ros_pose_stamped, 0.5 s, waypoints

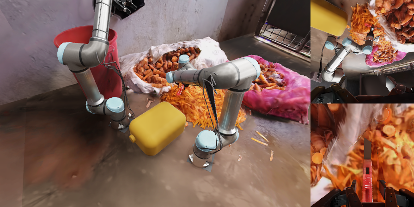R 482 -6 128, 20 0 -98, 0 -100 0, 52. L 327 318 713, 15 -84 -53, 98 17 0, 87. Camera -554 -269 980, 63 32 -71, 45 -89 0
right_pose: {position: {x: 0.4821, y: -0.0057, z: 0.1279}, orientation: {x: -0.995, y: 0.000, z: -0.100, w: 0.002}}
right_gripper: {position: 0.0523}
left_pose: {position: {x: 0.3274, y: 0.3184, z: 0.7127}, orientation: {x: 0.562, y: 0.669, z: -0.311, w: 0.374}}
left_gripper: {position: 0.0871}

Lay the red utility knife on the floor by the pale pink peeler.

right_pose: {position: {x: 0.4821, y: -0.0057, z: 0.1199}, orientation: {x: -0.995, y: -0.001, z: -0.099, w: 0.001}}
right_gripper: {position: 0.0524}
left_pose: {position: {x: 0.3274, y: 0.3186, z: 0.7130}, orientation: {x: 0.563, y: 0.670, z: -0.311, w: 0.371}}
left_gripper: {position: 0.0872}
